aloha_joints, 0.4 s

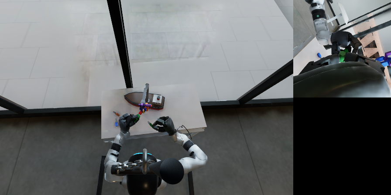R joints -25 -66 50 -8 -4 -40 -54, 244 -62 235, 1 99 -15, 42 13 90, 10, tips -28 78 129, -22 88 127, -57 44 58. L joints -16 19 -20 10 46 -28 64, 299 36 218, 46 -88 9, 12 16 98, 24, tips 23 62 121, 23 90 125, 50 34 46. Camera 26 -8 1100, 42 -2 -91, -2 -100 1
[-0.286, 0.333, -0.347, 0.182, 0.800, -0.488, 1.125, 0.26, 0.023, 0.062, 0.121, 0.023, 0.090, 0.125, 0.050, 0.034, 0.046, -0.436, -1.156, 0.865, -0.141, -0.076, -0.689, -0.946, 0.10, -0.028, 0.078, 0.129, -0.022, 0.088, 0.127, -0.057, 0.044, 0.058]

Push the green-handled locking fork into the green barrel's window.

[-0.320, 0.271, -0.383, 0.197, 0.714, -0.498, 1.055, 0.00, 0.023, 0.062, 0.121, 0.023, 0.090, 0.125, 0.050, 0.034, 0.046, -0.478, -1.104, 0.857, -0.090, 0.002, -0.791, -0.939, 0.00, -0.028, 0.078, 0.129, -0.022, 0.089, 0.127, -0.057, 0.044, 0.058]
